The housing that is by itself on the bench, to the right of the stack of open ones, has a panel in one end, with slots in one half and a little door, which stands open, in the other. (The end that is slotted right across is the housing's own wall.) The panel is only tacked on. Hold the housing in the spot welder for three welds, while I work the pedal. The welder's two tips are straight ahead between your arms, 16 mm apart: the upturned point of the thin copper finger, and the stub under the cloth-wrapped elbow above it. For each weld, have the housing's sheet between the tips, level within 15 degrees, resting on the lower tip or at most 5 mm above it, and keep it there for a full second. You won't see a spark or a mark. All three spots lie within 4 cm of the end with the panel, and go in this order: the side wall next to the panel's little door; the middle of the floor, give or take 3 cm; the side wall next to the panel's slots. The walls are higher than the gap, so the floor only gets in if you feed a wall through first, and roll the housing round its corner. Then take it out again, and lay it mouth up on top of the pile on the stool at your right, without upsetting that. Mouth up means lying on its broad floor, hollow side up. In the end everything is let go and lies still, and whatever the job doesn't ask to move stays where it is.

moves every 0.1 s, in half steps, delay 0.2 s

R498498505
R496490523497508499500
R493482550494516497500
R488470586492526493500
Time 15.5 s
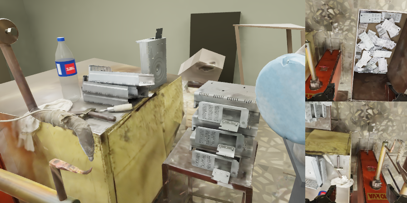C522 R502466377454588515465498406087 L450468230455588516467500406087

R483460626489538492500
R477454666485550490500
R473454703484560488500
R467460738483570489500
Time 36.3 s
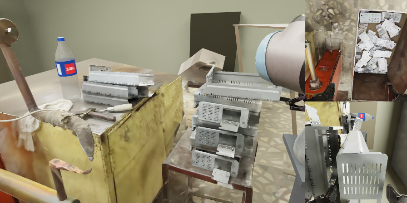C522 R615568440429500571500400500088 L450468230455588516467500406087

R516486487
R516478487
R516468487
R514462488
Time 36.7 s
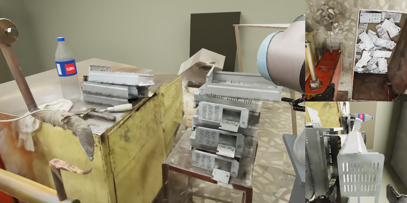C522 R617568438429500571500400500088 L450468230455588516467500406087

R511468491
R506478494
R503486496
R502492499
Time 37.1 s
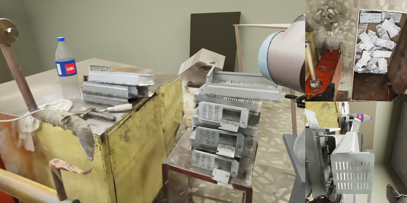C522 R619564437429500571500400500088 L450468230455588516467500406087

R502496499
hold
hold
hold
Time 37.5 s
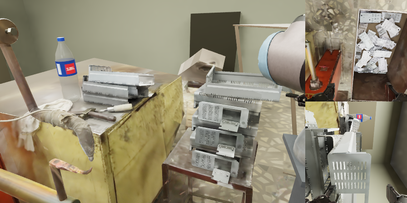C522 R619563436429500571500400500088 L450468230455588516467500406087

hold
R497498499500494496500
R488494500497480486500
R478488498492458470500
R474482498486436450500
R479474503479416429500
R496462509474406407500
R520444523468406388500
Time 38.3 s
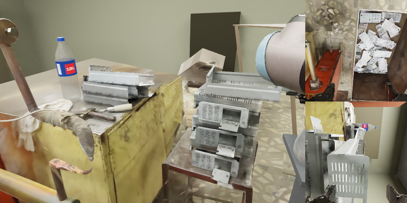C522 R617561436420510559489401502088 L450468230455588516467500406087

R546420541467416374500
R566390562472432367500
R576368575481450371500
R570360578490466387500
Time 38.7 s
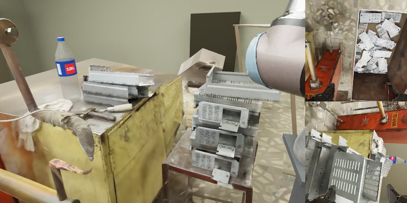C522 R618556438417551522448414501088 L450468230455588516467500406087

R556376567497480412500
R536410549500490443500
R521444530501496465500
R510470517502498483500
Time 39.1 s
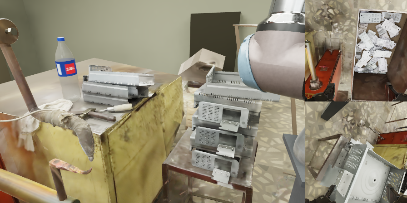C522 R626541446447585505415448493088 L450468230455588516467500406087

R505486509501498490500
R503494505
R502498503
R499500503
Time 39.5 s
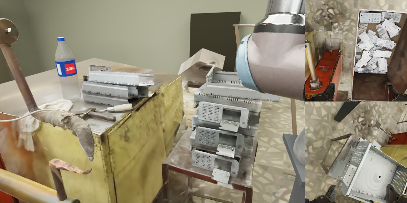C522 R628536448457590505410457492088 L450468230455588516467500406087

hold
R495506503499496498500
R486520508493484492500
R471540518488464482500
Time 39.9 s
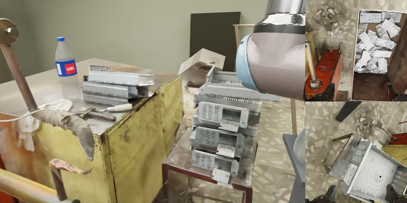C522 R628535449458591505409459491088 L450468230455588516467500406087

R455562534481440469500
R437580551476418456500
R421592571472400445500
R405594592471386436500
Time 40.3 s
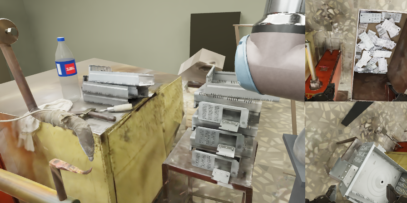C522 R625539451465593496409464481088 L450468230455588516467500406087

R389590609472380429500
R375580622475380427500
R364566626480384427500
R361550620486396433500
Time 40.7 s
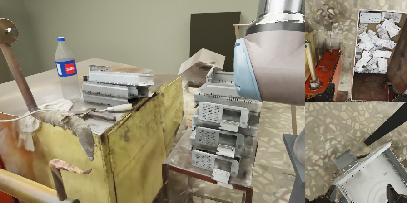C522 R615550461496597476419483444088 L450468230455588516467500406087

R370536604489412442500
R395524579495434457500
R428516551496456472500
R456510529497474483500
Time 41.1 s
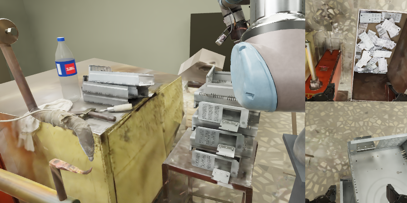C522 R599557475535591476448497415088 L450468230455588516467500406087

R477508513498488492500
R490506506498494497500
R496506500
R499506498
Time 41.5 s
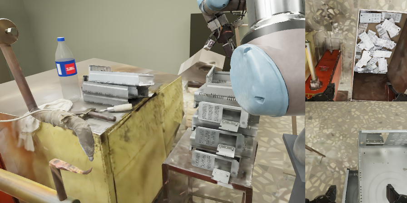C522 R592557480546587481460501408088 L450468230455588516467500406087

R501504497
R501504497
hold
hold
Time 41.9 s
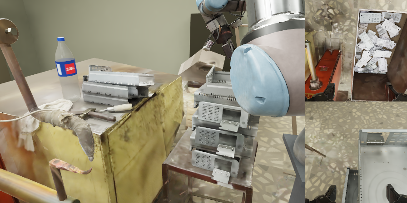C522 R592558480546587481462500408088 L450468230455588516467500406087

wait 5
R506508499
R511518499
R517528497500502500492
R520536496500502500492
R522540495500502500475
R524540494500500500475
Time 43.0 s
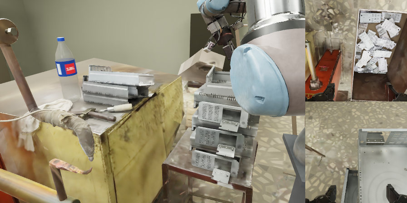C522 R593560480546587481461500408088 L450468230455588516467500406087

R524542494500500500461
R524542494500500500466
R523542492500500500460
R523540492500500500466
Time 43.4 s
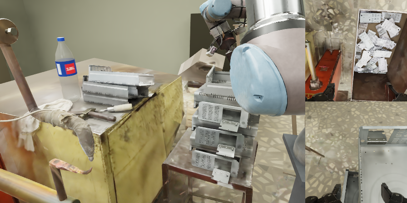C522 R595565479546587480461500408068 L450468230455588516467500406087

R518532495500500500473
R515526494500500500479
R511522496500500500485
R510518497500500500489
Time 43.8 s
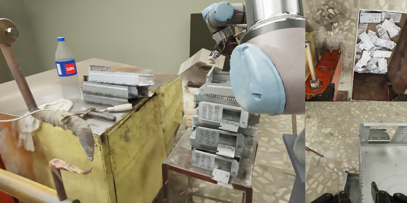C522 R598569478546587480460500408035 L450468230455588516467500406087

R508516498500500500492
R506512499500500500474
R504510500500500500476
R503506501499500498478
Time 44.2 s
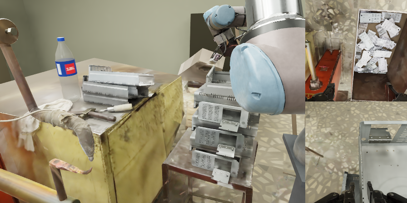C522 R599572478546587480460500408023 L450468230455588516467500406087

R502504499499500498480
R502502499499500498487
hold
R500492500
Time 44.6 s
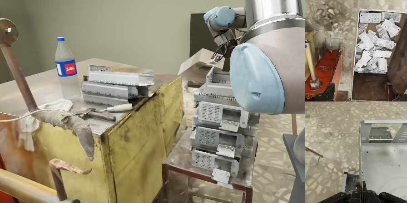C522 R600573477546587480460500408004 L450468230455588516467500406087

R500484500
R500474500
R499466503
R500458504
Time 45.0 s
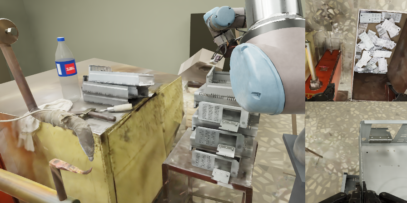C522 R600572477546586479460499408004 L450468230455588516467500406087

R500456504
R500456504
R500456504
R500466504
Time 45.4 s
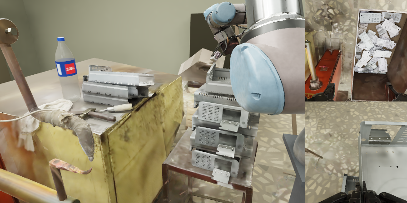C522 R600569477546586479460499408004 L450468230455588516467500406087

R500474504
R499482503
R499488503
R499490503
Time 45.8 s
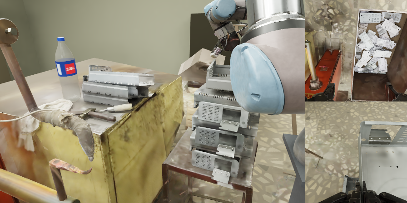C522 R600565477546586479460499408004 L450468230455588516467500406087

R499492503
R499494503
R501496502
hold
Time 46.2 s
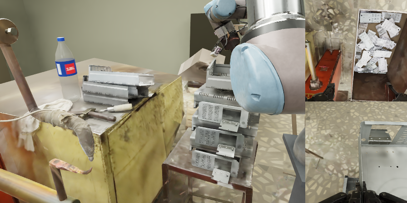C522 R600564477546586479460499408004 L450468230455588516467500406087

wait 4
R494502494
R476500481501506502496
R449500457502514503496
R416498427503524505496
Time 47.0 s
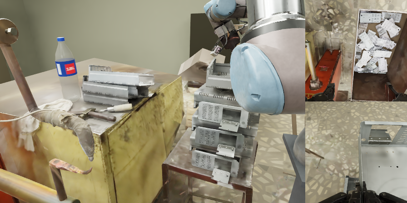C522 R600564477546586480460500408004 L450468230455588516467500406087

R386496397503534505496
R363494363503542505496
R345492336502550503496
R337490309500556500496
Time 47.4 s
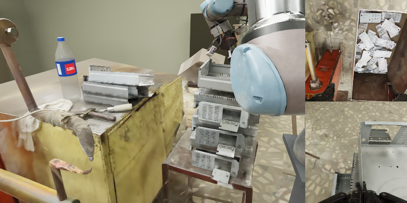C522 R591563470543587477452500412004 L450468230455588516467500406087

R335486289498562497496
R376488333496548497496
R383486325494550494496
R393486319493550492496
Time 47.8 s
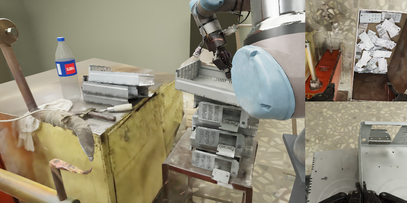C522 R572562449536588469434501425004 L450468230455588516467500406087

R395484307493552488496
R402482303492552486496
R413482315491548484496
R432484341491540484496
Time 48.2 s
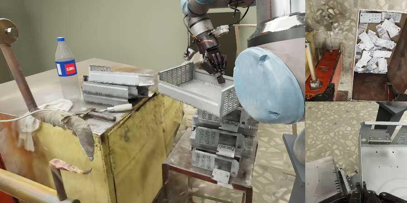C522 R559560428532586460420501440004 L450468230455588516467500406087

R452488380493530488496
R470492421495520491496
R483496452497512495496
R491498475499506498496
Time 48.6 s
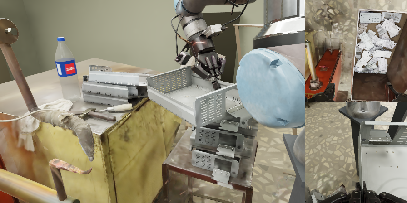C522 R550558410529583453412505453004 L450468230455588516467500406087

R495500487
R496500493
R497500495
hold
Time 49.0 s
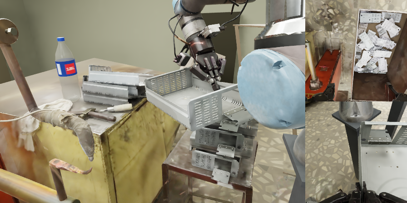C522 R549558405529582451410506458004 L450468230455588516467500406087

hold
hold
hold
hold
